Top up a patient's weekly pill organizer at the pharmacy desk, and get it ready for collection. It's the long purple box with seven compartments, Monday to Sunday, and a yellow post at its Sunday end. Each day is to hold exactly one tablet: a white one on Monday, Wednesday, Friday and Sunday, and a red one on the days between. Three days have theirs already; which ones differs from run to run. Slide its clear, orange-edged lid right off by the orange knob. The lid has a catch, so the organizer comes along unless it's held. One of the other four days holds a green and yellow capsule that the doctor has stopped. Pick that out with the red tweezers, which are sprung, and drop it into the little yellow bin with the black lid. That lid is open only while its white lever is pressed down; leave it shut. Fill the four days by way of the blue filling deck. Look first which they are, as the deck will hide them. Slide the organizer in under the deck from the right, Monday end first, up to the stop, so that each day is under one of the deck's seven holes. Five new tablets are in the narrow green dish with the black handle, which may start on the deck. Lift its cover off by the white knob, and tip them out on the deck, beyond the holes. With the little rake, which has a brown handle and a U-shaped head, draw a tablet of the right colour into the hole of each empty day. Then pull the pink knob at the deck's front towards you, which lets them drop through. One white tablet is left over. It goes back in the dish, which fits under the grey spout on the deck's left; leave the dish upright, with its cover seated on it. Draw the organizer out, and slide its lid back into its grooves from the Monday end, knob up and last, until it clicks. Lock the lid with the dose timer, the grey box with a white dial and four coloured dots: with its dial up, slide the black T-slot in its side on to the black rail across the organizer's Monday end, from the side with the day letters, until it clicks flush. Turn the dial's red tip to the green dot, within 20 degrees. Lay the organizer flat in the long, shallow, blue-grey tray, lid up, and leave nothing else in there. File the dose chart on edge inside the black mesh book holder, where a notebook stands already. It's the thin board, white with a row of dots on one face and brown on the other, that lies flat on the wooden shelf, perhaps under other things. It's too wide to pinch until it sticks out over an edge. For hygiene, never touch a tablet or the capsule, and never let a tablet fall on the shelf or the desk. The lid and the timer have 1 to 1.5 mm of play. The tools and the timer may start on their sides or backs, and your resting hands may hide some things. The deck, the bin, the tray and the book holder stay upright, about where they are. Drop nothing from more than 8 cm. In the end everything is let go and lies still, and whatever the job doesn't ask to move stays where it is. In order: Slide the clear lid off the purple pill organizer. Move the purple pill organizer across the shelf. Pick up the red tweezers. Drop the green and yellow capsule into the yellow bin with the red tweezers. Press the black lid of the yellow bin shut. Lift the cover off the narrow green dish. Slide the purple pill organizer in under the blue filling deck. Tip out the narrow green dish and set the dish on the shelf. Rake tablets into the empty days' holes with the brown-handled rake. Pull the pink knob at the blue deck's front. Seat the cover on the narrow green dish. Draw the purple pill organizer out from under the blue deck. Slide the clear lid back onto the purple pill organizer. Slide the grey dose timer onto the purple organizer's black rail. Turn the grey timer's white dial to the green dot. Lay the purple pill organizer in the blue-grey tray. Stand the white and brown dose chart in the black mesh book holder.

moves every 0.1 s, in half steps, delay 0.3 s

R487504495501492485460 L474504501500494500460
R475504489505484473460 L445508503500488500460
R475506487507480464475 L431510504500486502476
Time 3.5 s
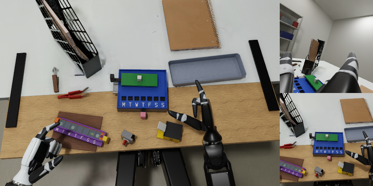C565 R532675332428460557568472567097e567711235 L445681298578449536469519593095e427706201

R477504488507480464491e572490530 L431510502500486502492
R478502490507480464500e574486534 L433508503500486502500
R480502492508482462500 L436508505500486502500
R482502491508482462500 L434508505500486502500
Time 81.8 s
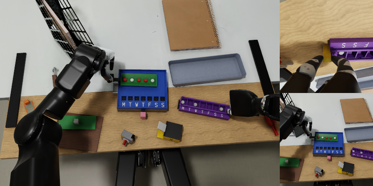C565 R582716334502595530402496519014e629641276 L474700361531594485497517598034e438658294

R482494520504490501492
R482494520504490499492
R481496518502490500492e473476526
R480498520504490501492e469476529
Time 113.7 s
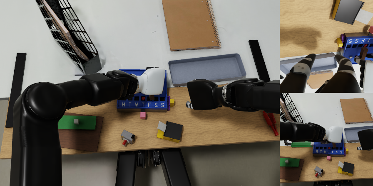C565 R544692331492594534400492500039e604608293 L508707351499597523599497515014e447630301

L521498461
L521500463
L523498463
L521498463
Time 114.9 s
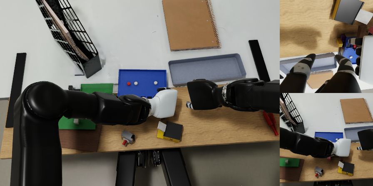C565 R544692331492594534400492500039e604608293 L517708332500597523599497515014e447629301

L489484564502520502490
L484490579506518501490e502504502
L486496552504510501490e504506501
L492500538502506500490
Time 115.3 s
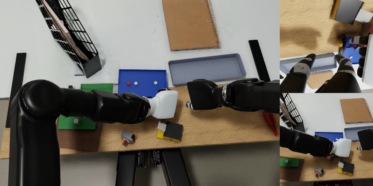C565 R544692331492594534400492500039e604608293 L517706332501598520600497508014e447627301

L493504534500510502490
L492506532500510502490
L492504530502508502490
L495504524502508502490e525494503
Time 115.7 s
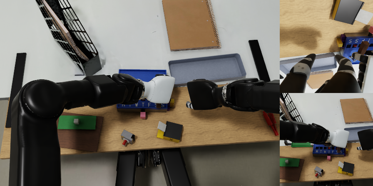C565 R544692331492594534400492500039e604608293 L515704343504597522600496499014e448627301

L496504519502506502490e527490503
L494502520503506504490
L499492523504506501490
L498496521502504502490
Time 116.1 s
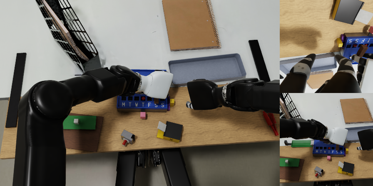C565 R544692331492594534400492500039e604608293 L513706347505598520600496493014e451629301

L497500515502504502490
L498500509e516492501
L496502503e512490500
L496500503
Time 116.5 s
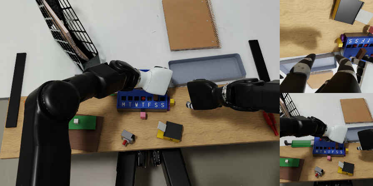C565 R544692331492594534400492500039e604608293 L514705350506597522599496490014e454629302

L501492506
L501492506
L501496504
hold
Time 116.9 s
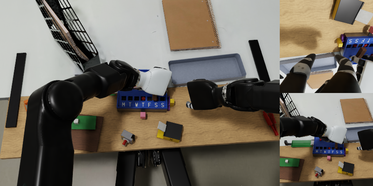C565 R544692331492594534400492500039e604608293 L513706350505598521599497489014e456628302

hold
hold
hold
hold
